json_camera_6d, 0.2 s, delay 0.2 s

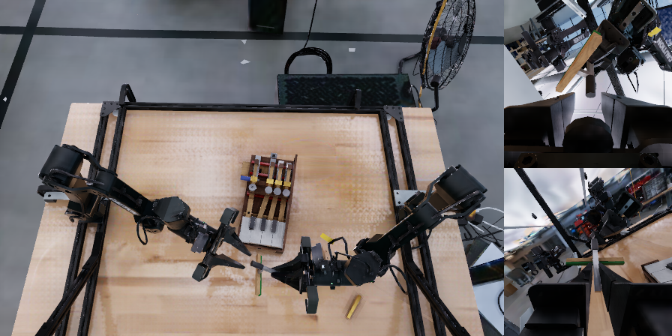R 56 240 845, -100 -1 2, 3 -59 81, 8. L -20 208 839, 86 44 -25, 44 -90 -3, 26. Camera 1040, 2 -42 -91
{"right": {"position": [0.056, 0.240, 0.845], "rotation": [-0.002, -0.808, -0.589, 0.027, -0.589, 0.808], "gripper": 0.008}, "left": {"position": [-0.020, 0.208, 0.839], "rotation": [0.238, 0.081, 0.968, 0.443, -0.896, -0.034], "gripper": 0.026}}

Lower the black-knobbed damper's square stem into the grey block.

{"right": {"position": [0.055, 0.240, 0.846], "rotation": [-0.002, -0.808, -0.589, 0.027, -0.589, 0.808], "gripper": 0.000}, "left": {"position": [-0.016, 0.209, 0.838], "rotation": [0.236, 0.078, 0.969, 0.449, -0.893, -0.037], "gripper": 0.027}}
